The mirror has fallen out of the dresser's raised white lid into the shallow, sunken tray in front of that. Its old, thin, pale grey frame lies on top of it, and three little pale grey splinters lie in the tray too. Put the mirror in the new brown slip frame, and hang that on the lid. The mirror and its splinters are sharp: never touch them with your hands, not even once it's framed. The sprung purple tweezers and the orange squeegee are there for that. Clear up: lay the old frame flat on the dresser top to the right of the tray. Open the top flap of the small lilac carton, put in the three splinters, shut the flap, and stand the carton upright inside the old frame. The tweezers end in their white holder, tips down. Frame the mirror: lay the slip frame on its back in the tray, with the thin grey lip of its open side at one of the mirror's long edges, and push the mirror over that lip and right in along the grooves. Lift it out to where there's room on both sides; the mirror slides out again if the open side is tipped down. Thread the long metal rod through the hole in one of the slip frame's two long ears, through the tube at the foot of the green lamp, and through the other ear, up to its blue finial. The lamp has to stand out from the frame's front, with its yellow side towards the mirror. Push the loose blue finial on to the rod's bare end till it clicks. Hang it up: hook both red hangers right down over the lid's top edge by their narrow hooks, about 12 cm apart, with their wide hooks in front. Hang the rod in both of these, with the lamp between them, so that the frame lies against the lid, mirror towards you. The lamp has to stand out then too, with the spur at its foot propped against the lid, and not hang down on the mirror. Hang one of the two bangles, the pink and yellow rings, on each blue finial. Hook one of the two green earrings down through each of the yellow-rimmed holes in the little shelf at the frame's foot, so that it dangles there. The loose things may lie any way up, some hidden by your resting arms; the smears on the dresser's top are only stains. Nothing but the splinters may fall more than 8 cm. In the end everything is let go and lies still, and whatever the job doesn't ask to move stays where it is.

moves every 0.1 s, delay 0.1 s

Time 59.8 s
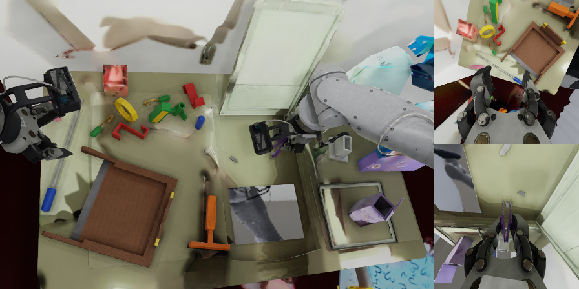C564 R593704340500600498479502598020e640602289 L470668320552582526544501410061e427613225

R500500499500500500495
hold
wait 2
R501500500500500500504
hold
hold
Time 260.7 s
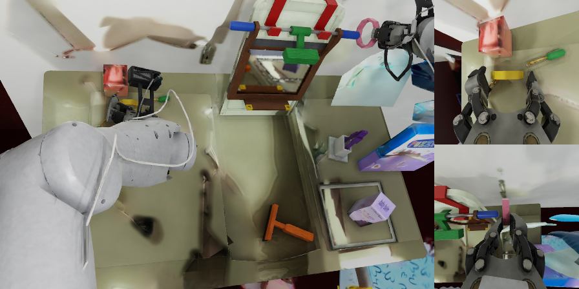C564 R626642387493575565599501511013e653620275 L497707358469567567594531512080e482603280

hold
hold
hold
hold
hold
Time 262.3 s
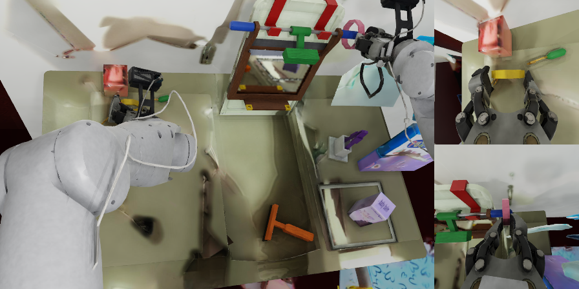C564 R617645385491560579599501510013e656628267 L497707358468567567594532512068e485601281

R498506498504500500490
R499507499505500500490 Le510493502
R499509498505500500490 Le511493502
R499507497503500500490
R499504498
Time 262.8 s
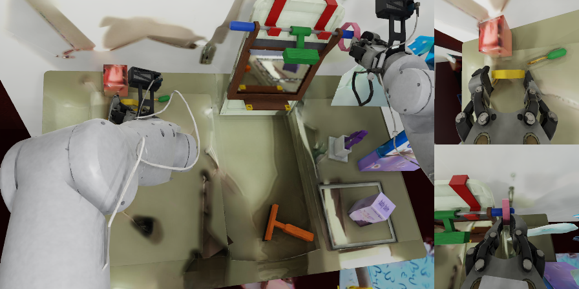C564 R616648384491554584599501510013e656631263 L497707358468567567594532512068e487600281

hold
hold
hold
hold
hold
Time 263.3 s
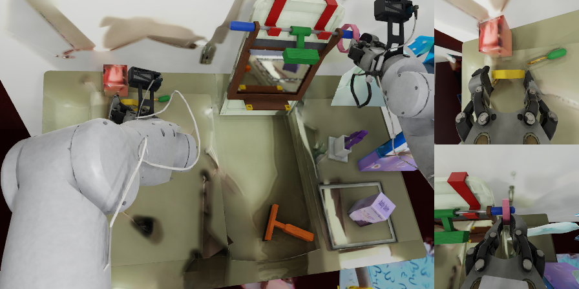C564 R616648384491554584600500510013e657632263 L497707358468567567594532512068e487600281

hold
hold
R500500500500500500518 L501485501500501501490
R500500500500500500518 L503470502501503501490
R500500500500500500515 L502467505502503501490
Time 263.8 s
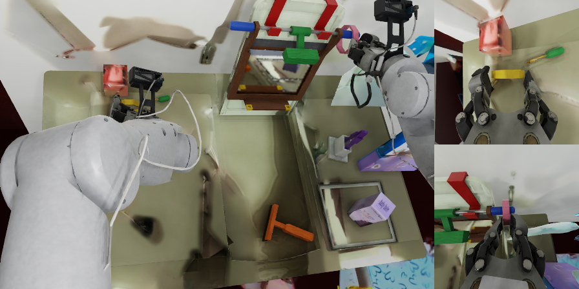C564 R616648384491554584600500510028e658632262 L497702357469567568594533510068e487596282

R501490483 L507470507503508503490
R502480467 L514471509504514506490
R499488461497495498500 L516473511505517507490
R496501462493490495500 L516477510505517506490e513479500
R499506474494493496500 L510486506504511504490e512485500
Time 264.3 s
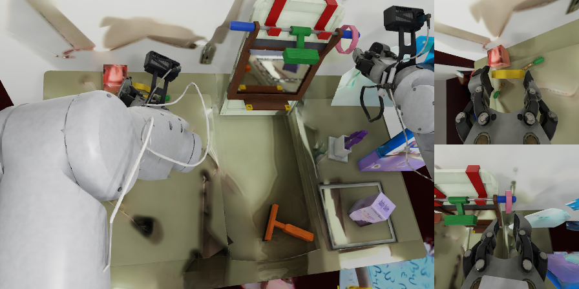C564 R615644371487558580599499517030e664629256 L504690361481560577591540492068e488585283

R498510479493492495500 L510484507504511505490
R493519476490488494500 L514481508504515506490
R492523473489486493500 L517477511505517507490
R493524473489486493500 L516477511506517507490
R493524473489486493500 L517478510506517507490
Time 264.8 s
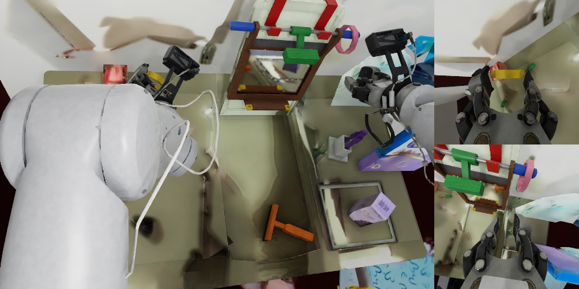C564 R611653358478571567592493538030e669625253 L511681365496553585582550473068e492577282

R493524473489486493500 L516478509505517507490
R492523473489486493500 L517477510505518507490
R492522473489486493500 L516477510506517507490
R492521473489486493500 L516478510506517507490
R492521474489486493500 L518479509505517507490e499491498
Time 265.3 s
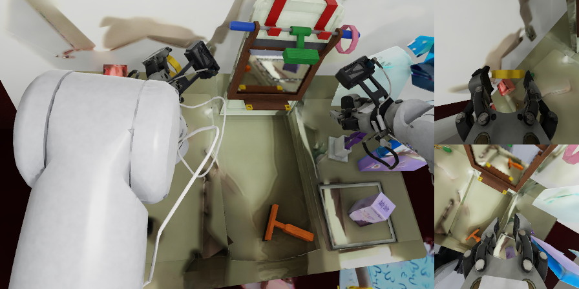C564 R607665344474585545578491562030e670623253 L520671369517547587564562455068e496571281

R491522474489486493500 L517477510506517507490e496491498
R490522474489486494500 L516476511506517506490
R490522474489485494500 L516477511506517507490
R490522474489486494500e496495511 L516476511506517507490
R489522474488486494500e496494513 L517477511506517507490
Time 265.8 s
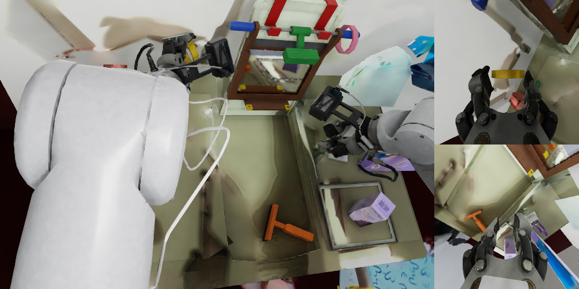C564 R603676330476595521558497581030e668624255 L529661373538543582540573444067e497568280

R493519476490487493500 L514478511506515506490e495495499
R495512486494492496500 L510485507504510504490e492497500
R496505495497497499500 L508486507503509503490
Re504487506 L511485506503511504490
Re506483506 L510484508504510504490
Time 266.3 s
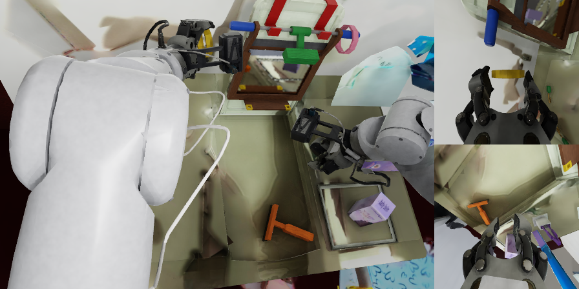C564 R600682322479597508547503588030e666622259 L535654376552542575521579442067e496566280

R505499502 L506490505503506503490
R504499501 L505492503502505502490
L506493503502506502490e493500501
Re504489503 L506491504503506502490e492501501
Re504486504 L505492504502504501490
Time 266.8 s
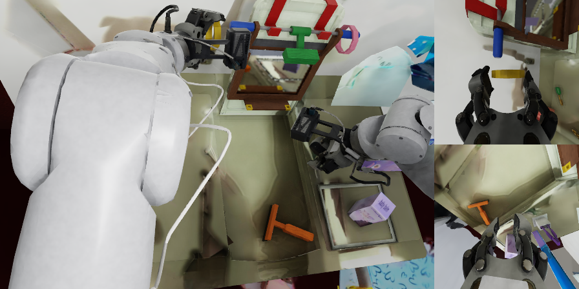C564 R600682322480598508548503588030e668619260 L538649378558541571511582443067e496566280

R502498502 L506494503501504501490
L506493503502505502490
L505494502502505502490
L503497502
Re502492502 L501499501
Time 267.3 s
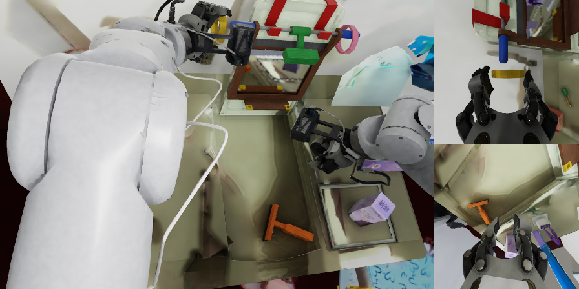C564 R601682323480598508548502588030e668616261 L540647379561541567505583444067e496566280

Re502493502
hold
hold
hold
hold
hold
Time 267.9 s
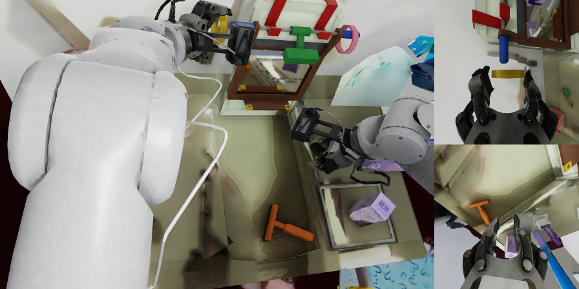C564 R601682323480598508548502588030e669615261 L540647379561541567505583444067e496566280

hold
hold
L510498500
L518496500500499499490
L516496500
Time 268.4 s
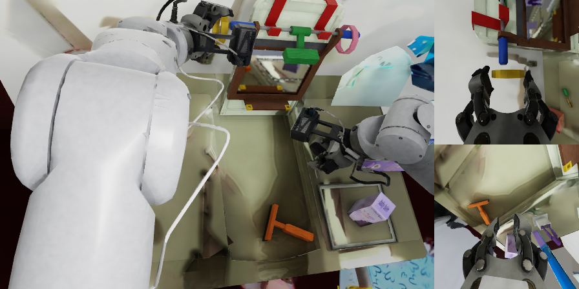C564 R601682323480598508548502588030e669615261 L543647379561541567505583444067e497567280

L513498501
L512500502e497503501
L514500502e497504502
L511500502
L507500501
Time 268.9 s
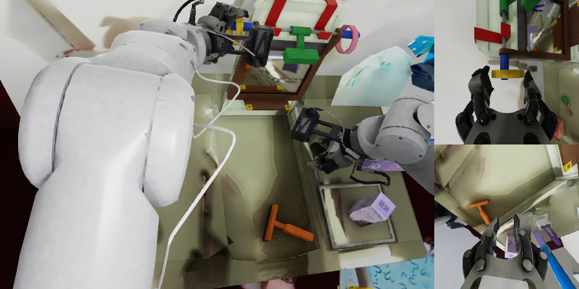C564 R601682323480598508548502588030e669615261 L549646380561541568506583445067e498568280

L505503500
L503505501
L503507501
L503507500e494508502
L502505500e492506502
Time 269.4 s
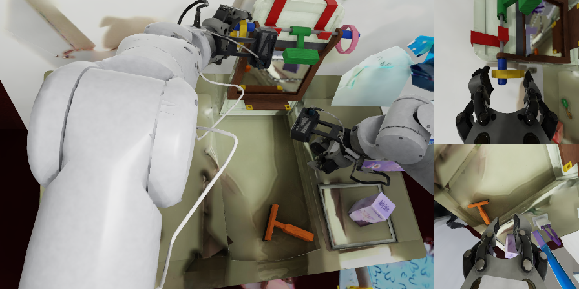C564 R601682323480598508548502588030e669615261 L551649380561541567505583445067e498569281

hold
hold
hold
hold
L499501501500500500524
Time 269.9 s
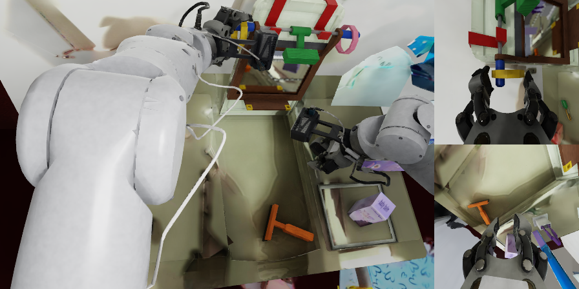C564 R601682323480598508548502588030e669615261 L551649380561541568506583445067e497570281

L499500501500500500524
L500500500500500500521
L500499500500500500505
hold
hold
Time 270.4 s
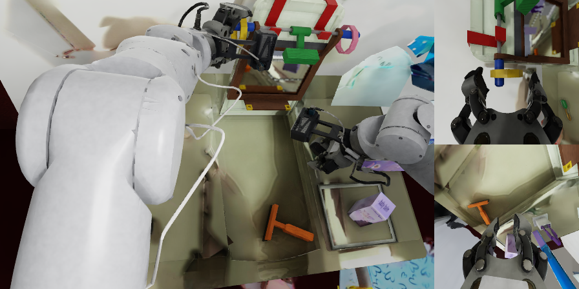C564 R601682323480598508548502588030e669615261 L551649380561541568506583445090e496569281

hold
L491494490
L481488480
L480487480
L478501483496496499489
L475515484492493499489
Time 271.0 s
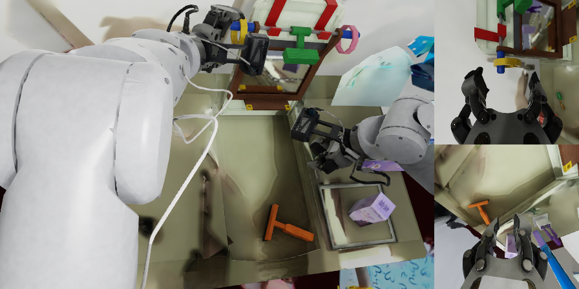C564 R601682323480598508548502588030e669615261 L544646373560542568507582443087e492563279

L478517487492493499492
L481521492491493499485e484503501
L481528494489491499486e484510503
L484527495490492498491
L485527495490492498485
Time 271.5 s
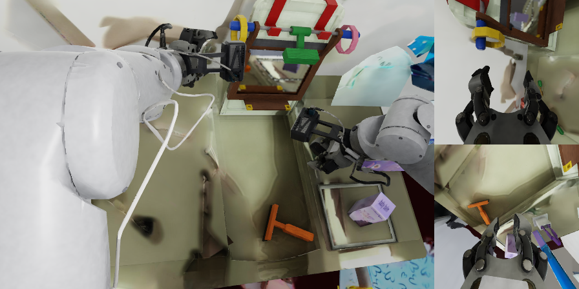C564 R601682323480598508548502588030e669615261 L534658368552552568518571432066e486564279

L482530495490491498486
L484528495491492498491
L484529495490492498485
L482530496489491498486
L483527496490491499491e488515502
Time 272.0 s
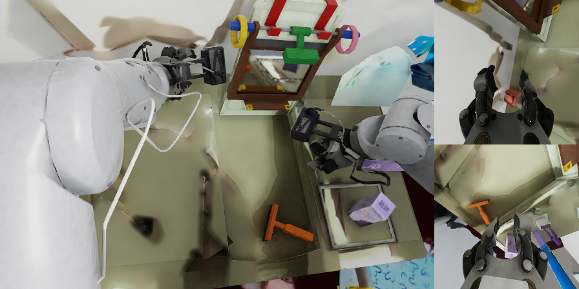C564 R601682323480598508548502588030e669615261 L525672366544563565531557424041e482570280

L484527495491491499485e487517502
L483529495490491498487
L484528495490492498491
L483528496490491498500
L484528496490491498500
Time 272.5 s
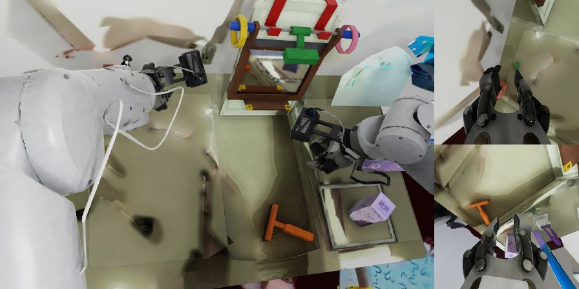C564 R601682323480598508548502588030e669615261 L516686364536573559544542421027e478577281

L484527495491492499500
L491516498495495499500
L493512499496496499500e493511499
L493513498496496499500e493512499
L492514498496496499500
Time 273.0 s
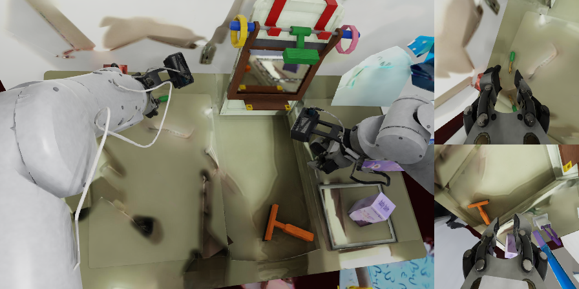C564 R601682323480598508548502588030e669615261 L511695362532578554552533421027e477584281

L494512498496497499500
L495508499497497499500
L495507499497498500500
L496507499498498500500
L496507499498498500500
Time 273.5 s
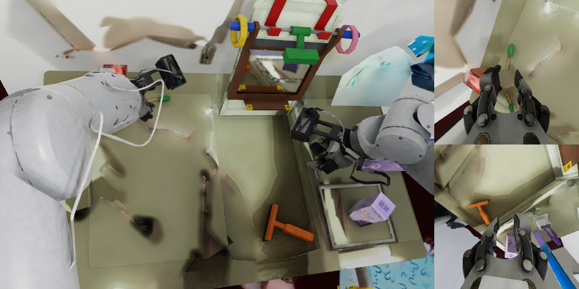C564 R601682323480598508548502588030e669615261 L508699361530581551556528422027e476587281

L497507498498498499500
L498505499498498499500
L499503500
hold
hold
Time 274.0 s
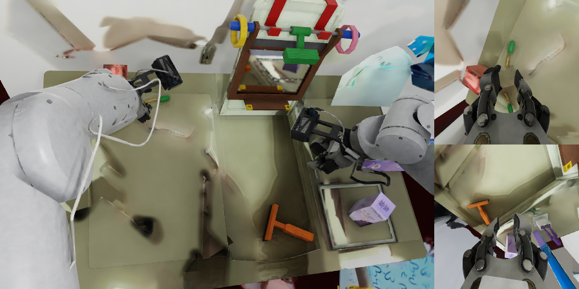C564 R601682323480598508548502588030e669615261 L507701361529582549558526423027e476590281

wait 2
L504509505
L507515509
L508515508500501500500
L506512507
L504510506
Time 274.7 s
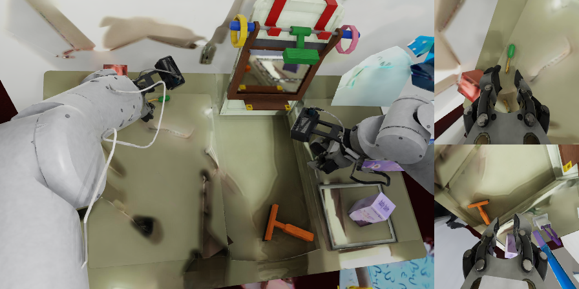C564 R601682323480598508548502588030e669615261 L509706364530582549557525422027e479596281

L504510505
L503507503
L502506503
L502506503
L503506503
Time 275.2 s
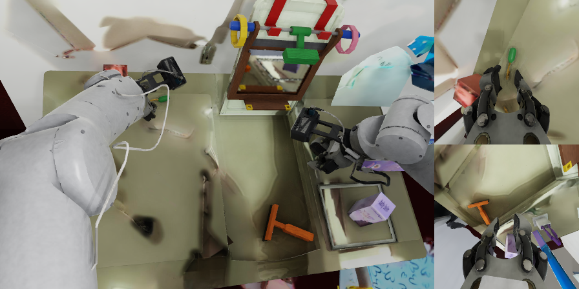C564 R601682323480598508548502588030e669615261 L511710366530582549557526422027e482602280

L503506503
L502504503
L501503501500500500474
L501501500500500500474
L500500500500500500485
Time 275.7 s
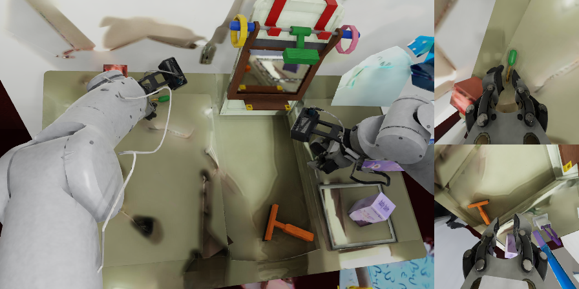C564 R601682323480598508548502588030e669615261 L511712367530582549557526422003e483605280

hold
hold
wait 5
L502487494500501500498
L504474487499502500498
L508476478498507499498
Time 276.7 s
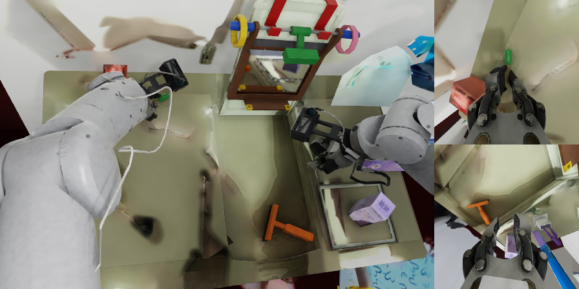C564 R601682323480598508548502588030e669615261 L513708364531582548557525421003e482600280

L512487471496510498498
L512497467495510498498
L513498468495511498498e488489499
L513498467495511498498e488491498
L514498468495510497498
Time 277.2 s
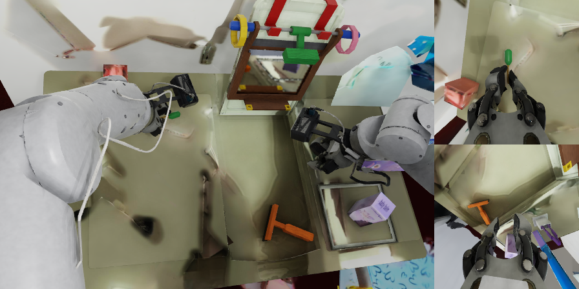C564 R601682323480598508548502588030e669615261 L519705349541584534542516410003e477589281

L516498467495511497498
L514499467495511498498
L513500467495511498498
L513500468495511498498e493498498
L512501471496510498498e493500498
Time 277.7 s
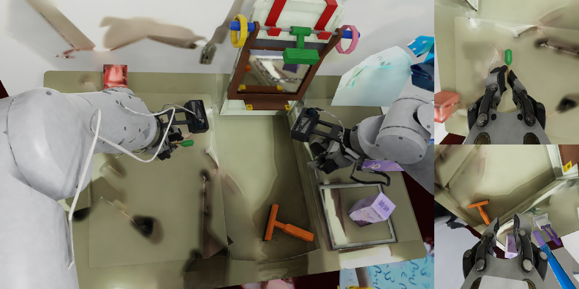C564 R601682323480598508548502588030e669615261 L527704332550585517523506403003e475586281

L511500476497507498498
L509501479497506499498
L505500487498504499498
L504504492
L502508493499501500498
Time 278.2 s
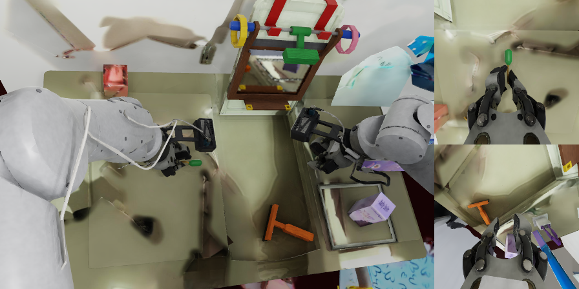C564 R601682323480598508548502588030e669615261 L531705324553584510515502401003e474586281

L502509492
L501507494
L501506496
L502507494500502500498
L502507494
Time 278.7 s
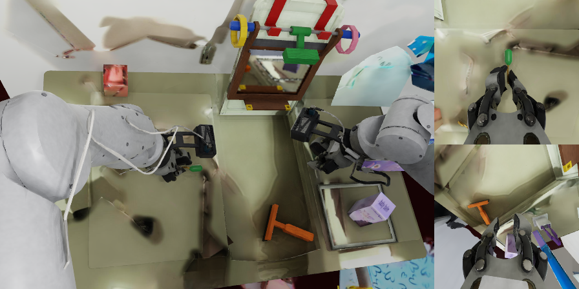C564 R601682323480598508548502588030e669615261 L533708321554584508514501401003e475588281

L501506496e497506499
L500504498e496505499
hold
hold
hold
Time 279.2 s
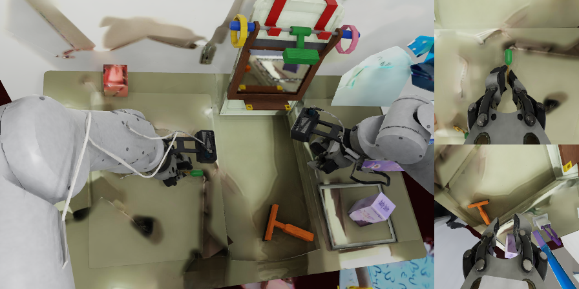C564 R601682323480598508548502588030e668615262 L533709320554584508513501401003e474590281

hold
R486505499500495500500 L499503501
R472511499500491501500 L500506501
R465512498500490501500 L501508500501500500498
R465512499500490501500 L501505499501500500518
R463512498500490501500 L501502498500500500518
R465511499500491501500e482503518 L501500499500500500514
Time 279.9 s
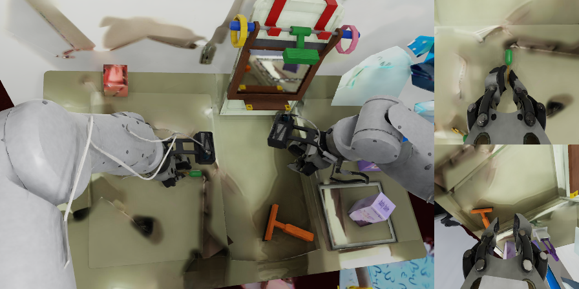C564 R587687322479598505534502594030e661619268 L533712321553584509514502401018e474590280

R464511498501490501500e481501519 L493489498
R464511500501489501500 L486479497
R465511499500490501500 L482475500
R465511499500490501500 L479481503499495501500
R464511498500489501500 L475486507498491502500e480488493
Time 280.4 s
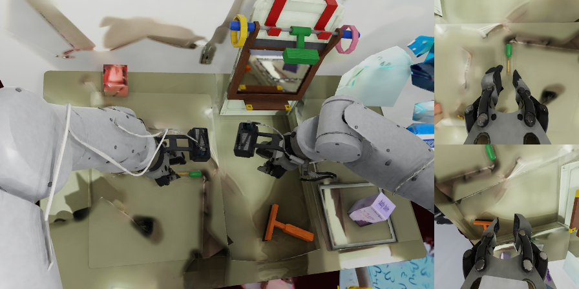C564 R571693321476597502517502598030e650622276 L527704320553584510516502401020e469585279

R465511498500490501500 L474489508497491503500e481491493
R465511499500490501500 L478492509497490503500
R463512498500490501500e471502514 L478496511497489503500
R464511498501491501500e472501513 L479499511497490503500
R465510499501490501500 L477499512497489504505
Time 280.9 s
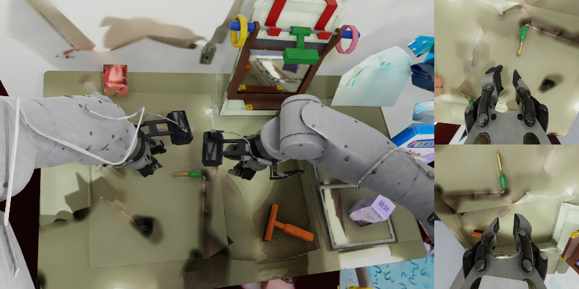C564 R554699320475597498501502600030e638625281 L514702325546588514534498406020e463581276

R464511499500489501500 L476499512497488504505
R465511499500490501500 L477499512497489504500e490501496
R479506499500495500500 L473500514497487505500e490503495
R492501499 L471499516496484504500
L467499516496484505500
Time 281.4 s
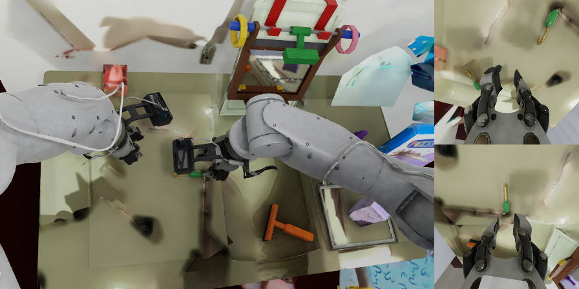C564 R543703320474596495489502599030e627626284 L501701331534592517555495416024e460581275

L467499517496484505500
L469500516496485505500
L474500514497487504500
L480500511497490504500
L489500506498494502500e496505498
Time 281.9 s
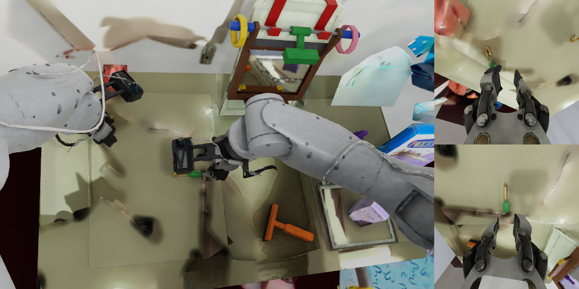C564 R542703320474596495489502599030e627626284 L486701337522596518574495432024e458583274

L492500505499495501500e495506498
L491500505499495501500
L490500506499495502500
L492500505499496501500
L494500503499496501500
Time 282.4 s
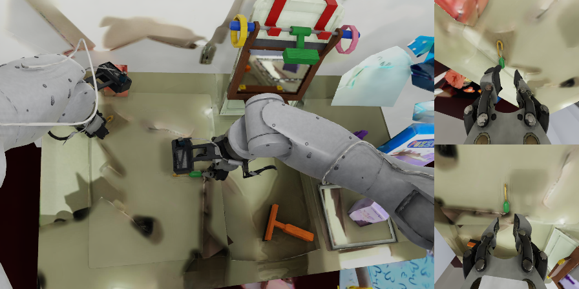C564 R542703320474596495489502599030e627626284 L481701340518597517579496439024e458584274

L494500503499496501500
L495500503499497501500
L495500503499497501500
L497500502
hold
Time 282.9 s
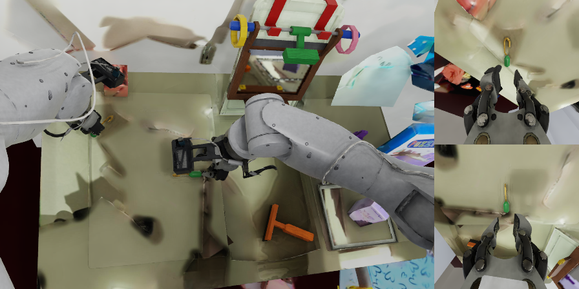C564 R542703320474596495489502599030e626626284 L478701341515597517582497443024e458586274

hold
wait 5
R497510499501499500500 L502510502
R494518498501498500500 L503518503500501500500
R494519496499497500500 L504519502
R495516497 L502515502
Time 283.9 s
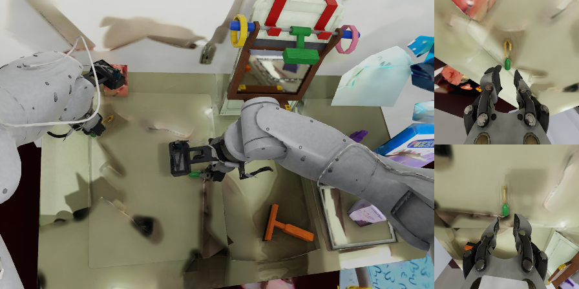C564 R541707319474596495486502599030e625627284 L479706342516597516582496443024e460589275

R496513499 L502512503
R497511497 L502511502
R497508497 L502507501
R498507498 L501506501
R498508499 L501506502
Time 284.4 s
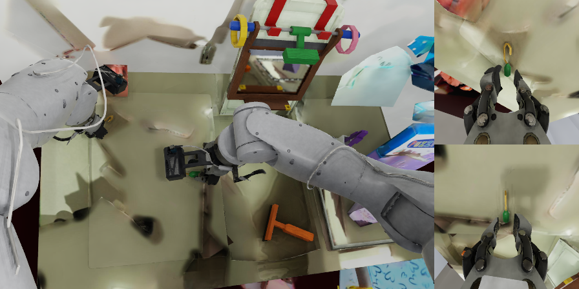C564 R539712319474596495486502599030e622629283 L480711343515597516582497443024e463594276

R498509499 L502507502
R498508498 L502507501
R499506498 L501505501
R500504499500499500470 L501503501500501500476
R500502499500499500470 L501500501500501500476
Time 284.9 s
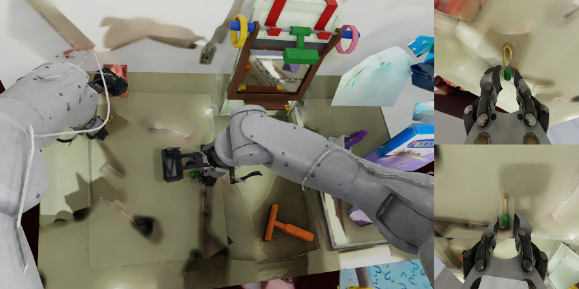C564 R539714319474596495486502599019e620630283 L480714343516597516582496442015e464597276

R500501499500500500482 L500500500500500500486
R500501499500500500487 L499500500500500500487
R500501499500500500487 L499500500500500500487
R500501499500500500487
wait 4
R503486501501501501490 L504488498502501502490
R505471502502503502490 L508477496503503504490
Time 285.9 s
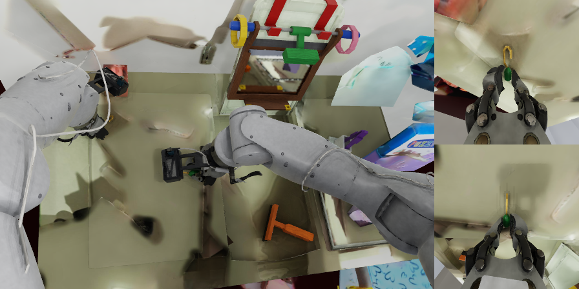C564 R539714318474596495486502599014e623630283 L481713343514598517582498442014e465595277

R513466511505509506490 L520479493507506508490
R519469518507513509490 L526490490509508512490
R526479519508515510490 L533498482508510513490
R526486517508515510490 L532499484509509513490e516491506
R527492515507515509490 L532499485509509513490e519496506
